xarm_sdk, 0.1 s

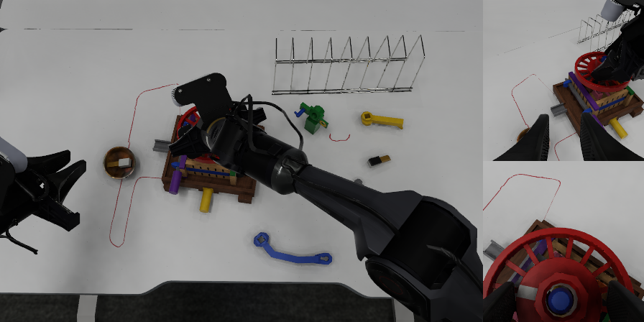R 384 57 138, 55 24 -80, 42 -90 3, 69. L 260 245 250, 74 -49 -46, -55 -83 1, 23. Camera -7 -10 853, 42 1 -91, 2 -100 -1
right.set_servo_cartesian([384.2, 56.5, 138.3, 178.1, -36.8, 26.3])
right.set_gripper_position(581)
left.set_servo_cartesian([259.6, 244.7, 249.8, 179.2, -62.5, -33.0])
left.set_gripper_position(191)

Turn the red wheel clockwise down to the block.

right.set_servo_cartesian([383.0, 56.2, 144.3, 179.1, -37.3, 37.7])
right.set_gripper_position(589)
left.set_servo_cartesian([259.7, 244.8, 250.0, 179.3, -62.5, -33.1])
left.set_gripper_position(194)
